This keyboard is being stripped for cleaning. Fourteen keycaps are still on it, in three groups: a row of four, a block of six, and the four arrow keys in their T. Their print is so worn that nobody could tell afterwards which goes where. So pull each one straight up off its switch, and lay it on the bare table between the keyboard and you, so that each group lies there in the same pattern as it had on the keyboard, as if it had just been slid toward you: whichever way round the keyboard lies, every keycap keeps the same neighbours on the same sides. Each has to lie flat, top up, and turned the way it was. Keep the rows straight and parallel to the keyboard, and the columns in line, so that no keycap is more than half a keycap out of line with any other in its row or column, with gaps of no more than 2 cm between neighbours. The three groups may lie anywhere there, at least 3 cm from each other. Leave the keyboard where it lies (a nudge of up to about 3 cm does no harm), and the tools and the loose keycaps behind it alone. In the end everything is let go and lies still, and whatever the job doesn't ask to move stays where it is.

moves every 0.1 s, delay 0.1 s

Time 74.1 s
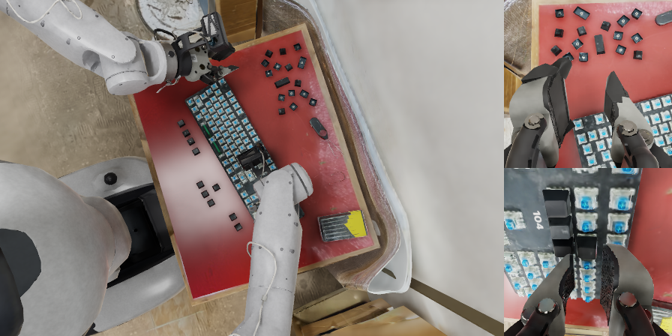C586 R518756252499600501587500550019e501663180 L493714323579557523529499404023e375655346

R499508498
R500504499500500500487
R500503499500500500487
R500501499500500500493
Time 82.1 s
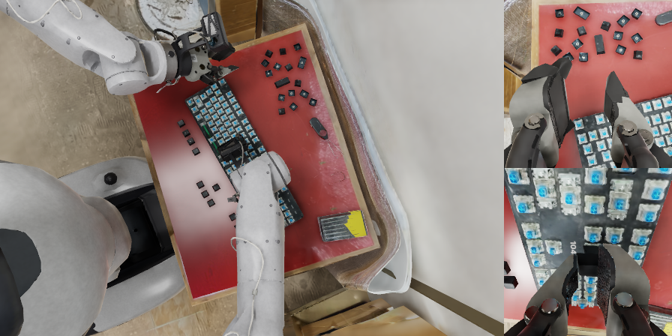C586 R504752254499600501585500552014e501663179 L493714323579557523529499404023e375655346

R466501464500501499490
R463501461
R462502461
R464510463e501498476
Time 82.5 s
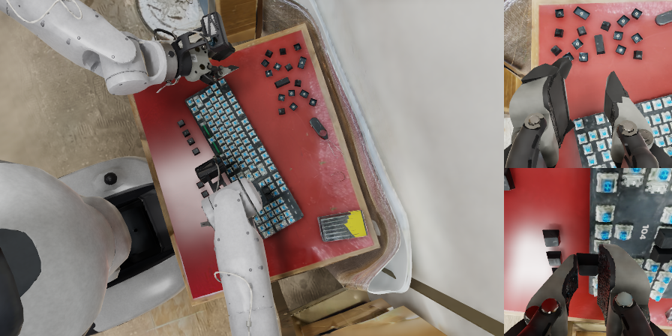C586 R491751241501600502586498551014e502663167 L493714323579557523529499404023e375655346

R466516465499500501490e500501480
R479525477
R489533489
R495527495
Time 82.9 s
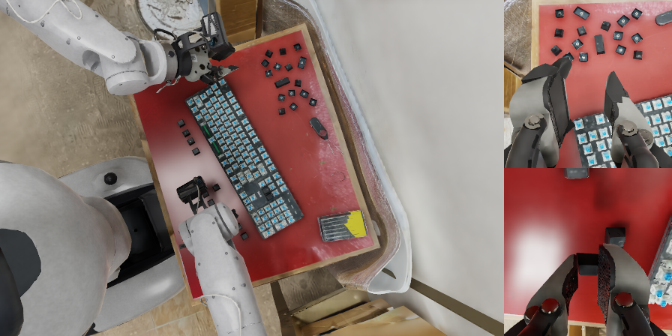C586 R482760232500600502586499551014e502665162 L493714323579557523529499404023e375655346

R496516497
R497507499500500500514
R497504499500500500506
R497502499
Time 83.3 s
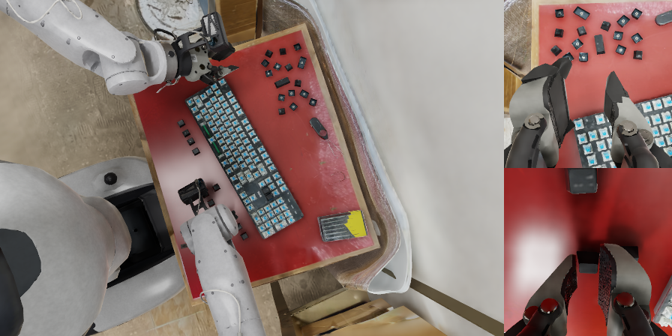C586 R482764231500600501586499550022e501667163 L493714323579557523529499404023e375655346

R498502499
R498502499
R498502499
R498501500
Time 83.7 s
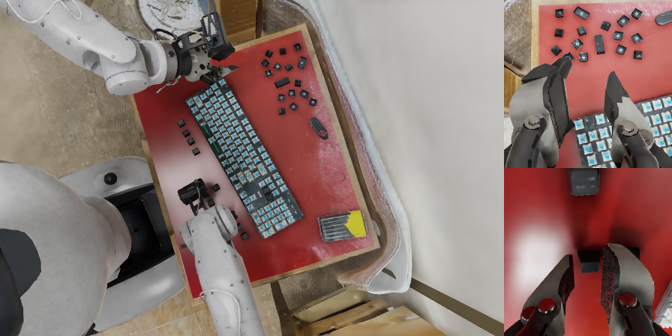C586 R482765231500600501586499550020e501668163 L493714323579557523529499404023e375655346

hold
hold
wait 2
R501485501
R502471501
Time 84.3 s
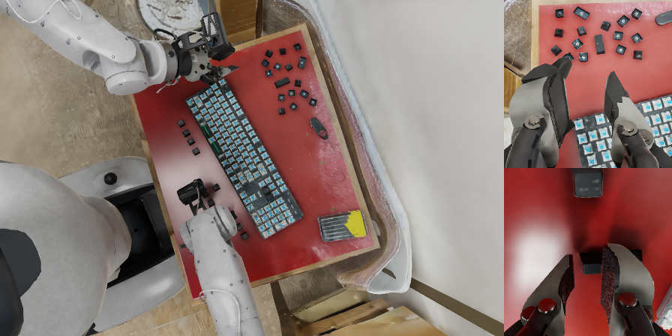C586 R481763230500600500586500551020e501667163 L493714323579557523529499404023e375655346

R519469515
R534476525501499500500
R543486533
R545494535
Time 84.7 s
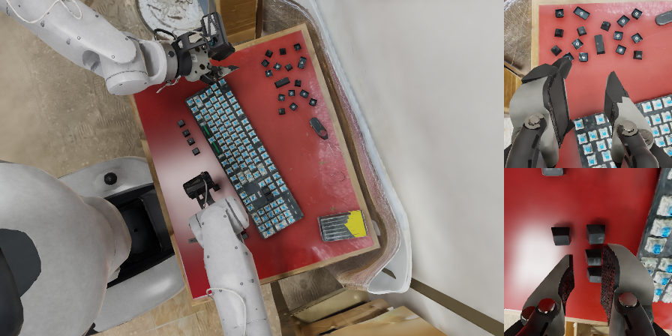C586 R491754238499600501585501552020e502663166 L493714323579557523529499404023e375655346

R544498535500499499500
R543499534
R534500528
R525501521
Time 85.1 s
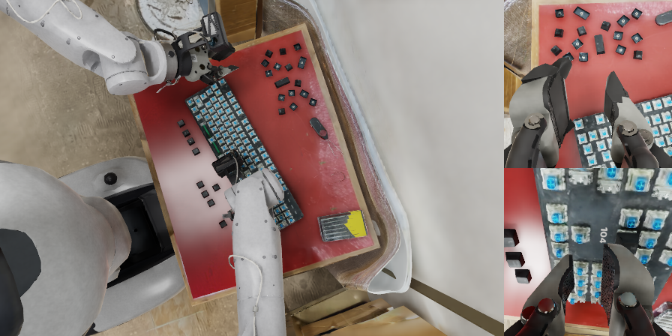C586 R506755249499600500585500553020e502662176 L493714323579557523529499404023e375655346

R512500512
R503499505
hold
hold
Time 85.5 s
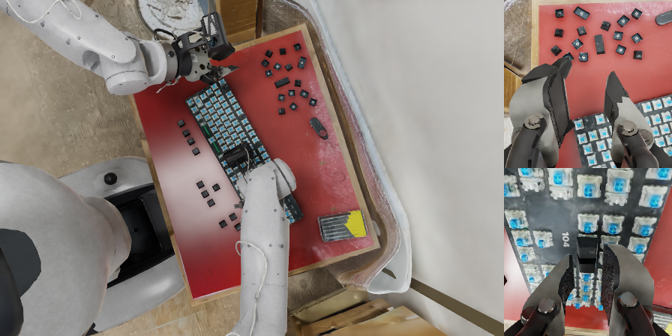C586 R510755253500600500585500553020e501662180 L493714323579557523529499404023e375655346

hold
R499507501
R499515500
R499513499
R499508498
R500503499500500501486
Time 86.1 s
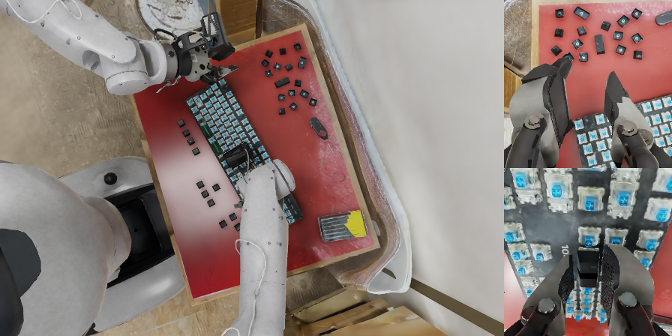C586 R510759253499600501585500553020e500664181 L493714323579557523529499404023e375655346

R500502499500500501486
R501501499500500500492
R501500499500500500493
R500500499500500500493
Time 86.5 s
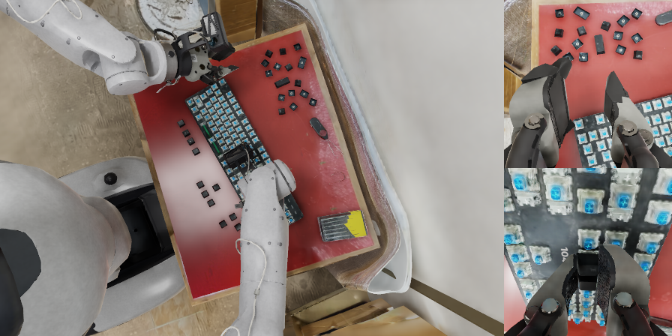C586 R510759253499600501585500553014e500664181 L493714323579557523529499404023e375655346

R501496500
R502491500
R501483500
R502475501
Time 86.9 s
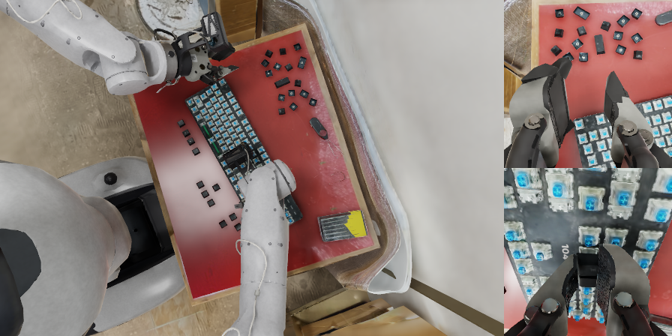C586 R510756253498600500585501553014e500663180 L493714323579557523529499404023e375655346

R502483501
R503493501
R501499500
hold
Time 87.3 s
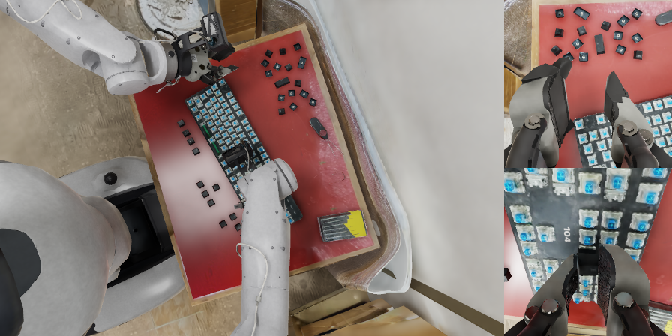C586 R510752253499600501585501553014e501661178 L493714323579557523529499404023e375655346

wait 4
R492499489
R482499479
R473500468500501500490
R469501462
R467501459
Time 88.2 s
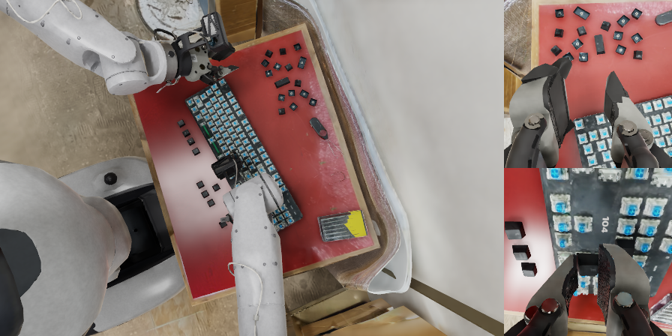C586 R500752243499600502586500551014e502660169 L493714323579557523529499404023e375655346

R467501459499501500490
R468507461
R468514463
R478526476
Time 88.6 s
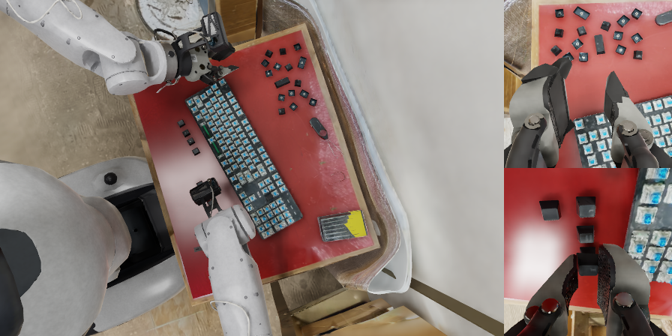C586 R488754228501600501586499550014e502662158 L493714323579557523529499404023e375655346

R488534488
R496526495
R496516497
R499507500500500500514
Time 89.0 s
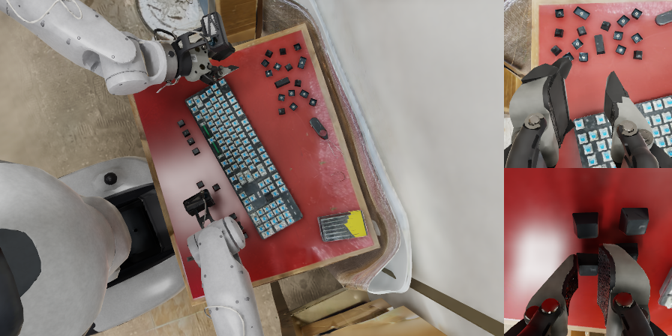C586 R485764225500600501586500550014e501665156 L493714323579557523529499404023e375655346

R498504500500500500506
R499502500
R498502500
R499502500
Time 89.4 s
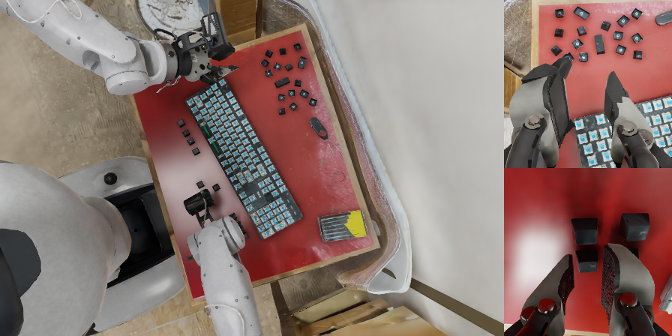C586 R485764225500600501586499550020e501666156 L493714323579557523529499404023e375655346

R499501500
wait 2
R500486500
R501471501
R518469516
R533475527
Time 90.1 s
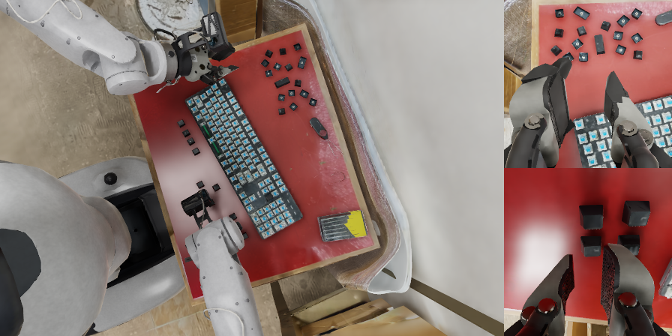C586 R486757226498600500586501551020e502663157 L493714323579557523529499404023e375655346

R542486534501502499500
R543494536
R542499536
R541499537
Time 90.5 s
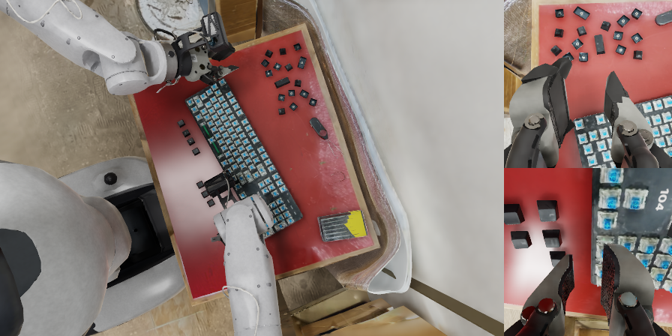C586 R501754237499600500587501550020e503661164 L493714323579557523529499404023e375655346

R532500530
R524501523500502500500
R511501512
R503499505
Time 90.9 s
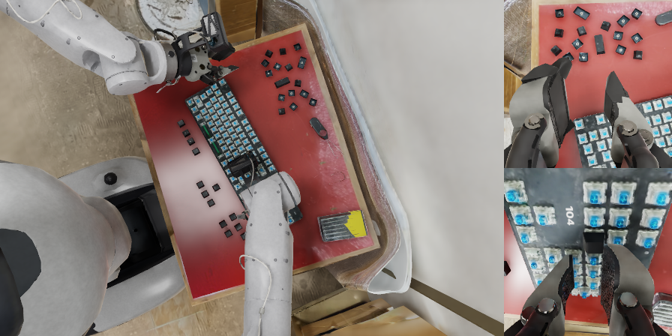C586 R512755247499600500587501549020e502662175 L493714323579557523529499404023e375655346

hold
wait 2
R500507500
R500515499
R499514499
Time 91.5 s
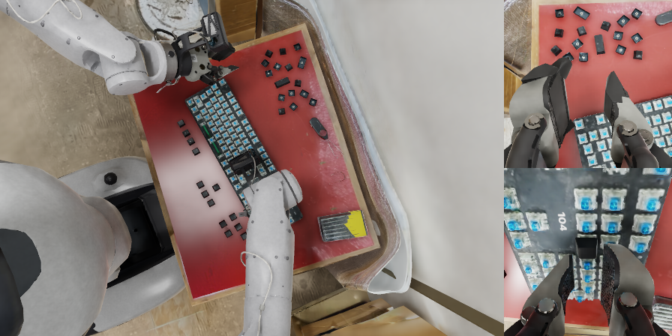C586 R513757248499600501588500548020e501662176 L493714323579557523529499404023e375655346

R499508499
R500503500500500500486
R500501499500500500486
R500501499500500500492
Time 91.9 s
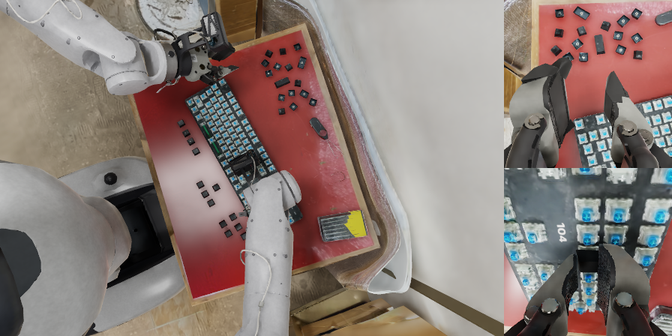C586 R513759248499600501588501548014e501664176 L493714323579557523529499404023e375655346

R500501499500500500493
R500501499500500500493
R501496500
R502491500
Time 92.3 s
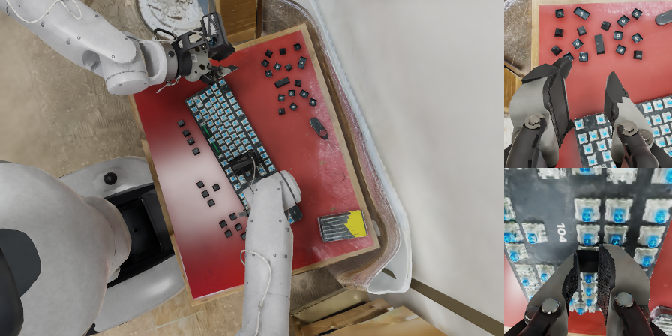C586 R512759248499600501587501548014e501663176 L493714323579557523529499404023e375655346

R501483500
R502475501
R502483501
R503492502
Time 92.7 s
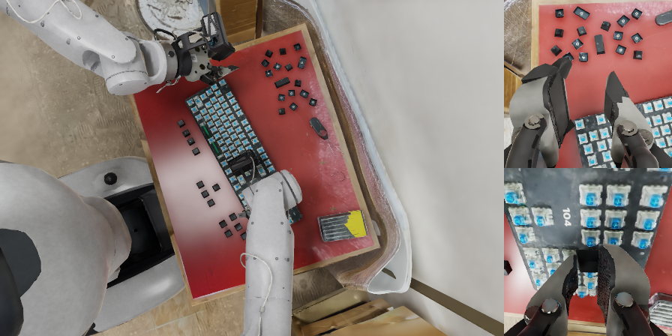C586 R512753248498600501587501549014e502661175 L493714323579557523529499404023e375655346

R502498500
R502498501
R502498501
R501498501
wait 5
R491500489
R483500477
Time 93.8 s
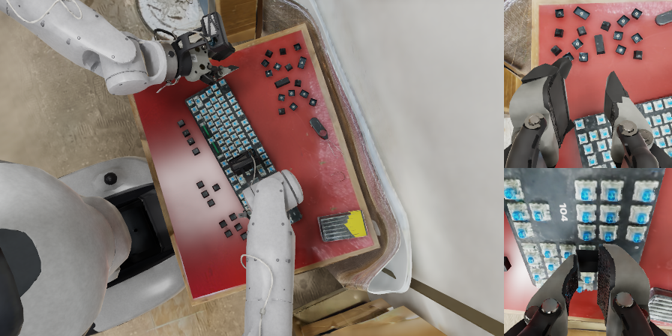C586 R511752247499600501588500548014e502660172 L493714323579557523529499404023e375655346

R476501465500499499490
R472501459
R468501457499498500490
R469501457
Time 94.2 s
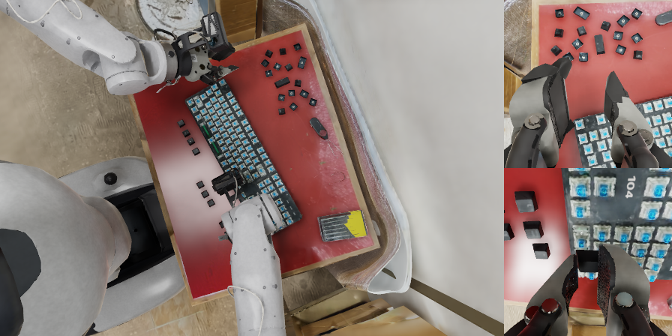C586 R502752235500600502587499549014e503659161 L493714323579557523529499404023e375655346

R470508459
R471515460500499500490
R480527473
R489535486
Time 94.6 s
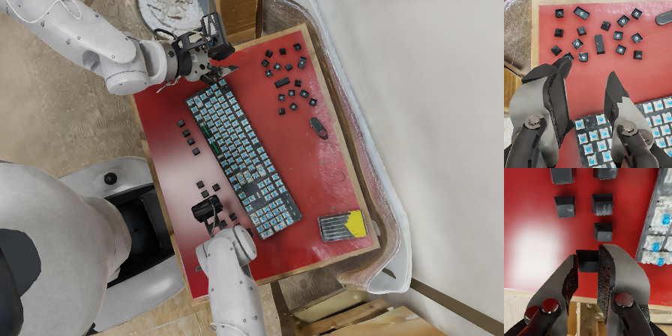C586 R490757219501600502586498551014e501661149 L493714323579557523529499404023e375655346

R496527494
R496516497
R498507499500500501514
R498504499500500501506
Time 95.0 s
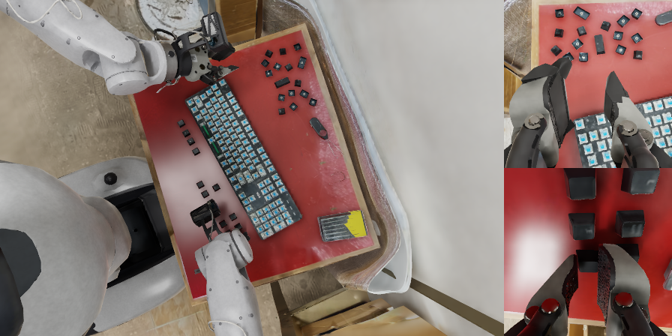C586 R490764218500600502586499550016e500664149 L493714323579557523529499404023e375655346

R499503498
R499502498
R499502498
R499502498
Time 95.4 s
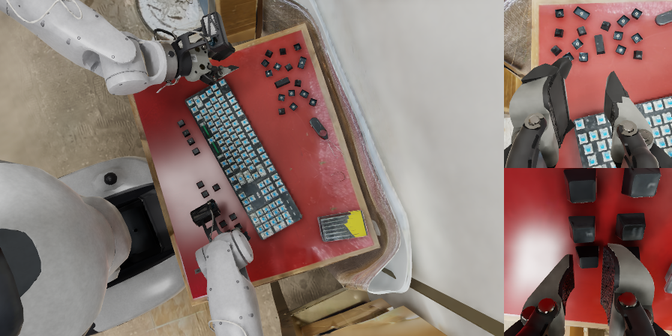C586 R489764218500600502586499550020e500664149 L493714323579557523529499404023e375655346

R499502499
hold
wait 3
R500488500
R500476500
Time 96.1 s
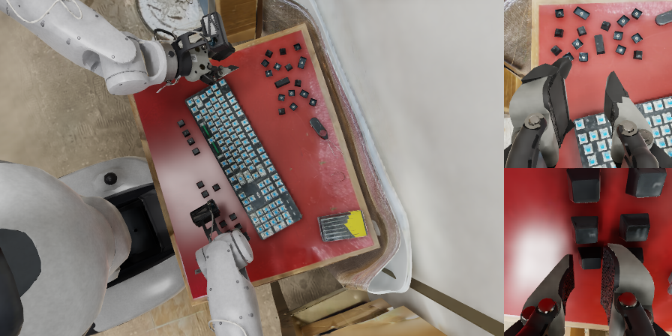C586 R489764218499600501586500550020e500664148 L493714323579557523529499404023e375655346

R502470502504505498500
R503472503508510497500
R506468500512517497500
R511462500516522497500
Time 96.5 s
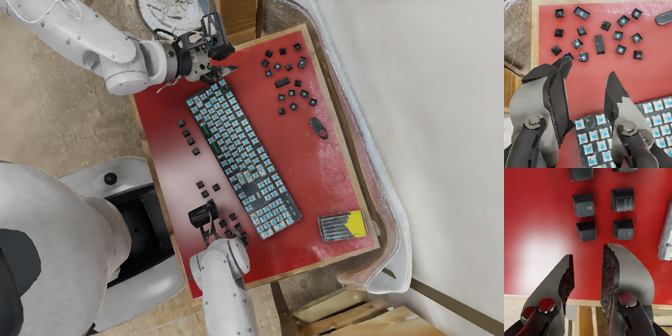C586 R489754218502600508591494541020e499660141 L493714323579557523529499404023e375655346

R521463498517524496500
R528467496517524496500
R534473494517524496500e474498459
R537478493517524496500e474500464
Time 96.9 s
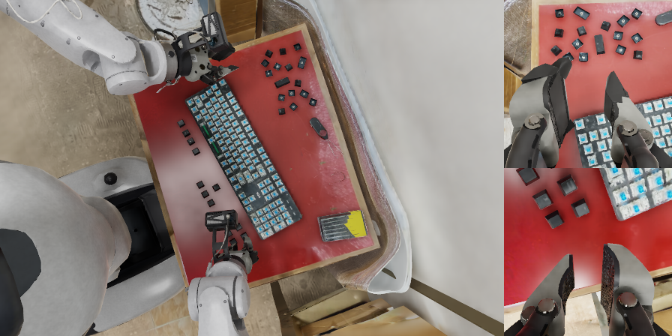C586 R498740218514594530598484506020e492657125 L493714323579557523529499404023e375655346

R537484491516525496500
R538485491516525496500
R538485491516524497500
R538486491516524497500
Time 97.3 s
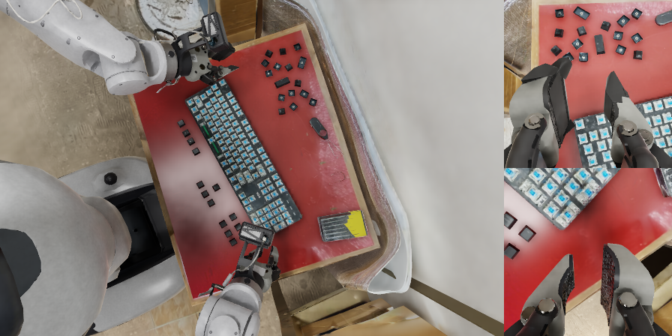C586 R513733215532584544593481467020e483656114 L493714323579557523529499404023e375655346

R539486491516524496500
R538487491516524496500
R537487492516524496500
R535487493516523497500
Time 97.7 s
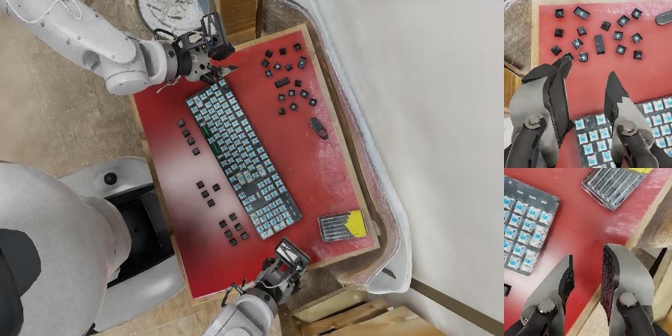C586 R531726212556567548571491430020e479657111 L493714323579557523529499404023e375655346

R526491495512518498500
R518494497509513498500
R507497500505506499500
hold
